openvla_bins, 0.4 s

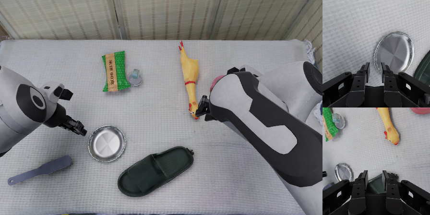R 130 22 703, -44 22 87, 86 39 33, 28. L -285 81 819, 37 47 80, 87 13 -48, 21. Camera 863, 1 -38 -92

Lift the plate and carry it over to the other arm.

128 128 128 128 128 128 84 131 131 136 128 128 128 63
